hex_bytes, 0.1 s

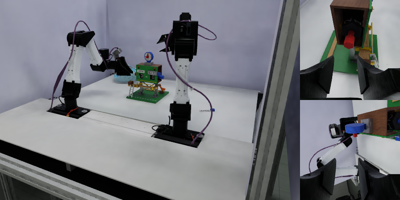R 60 193 1320, -46 39 80, 30 91 -28, 40. L -122 372 1465, 96 1 -28, -28 0 -96, 43. Camera 513, 0 36 93, 100 0 0

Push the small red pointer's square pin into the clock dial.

80381682A88A76A59B9578008008008008008008B6
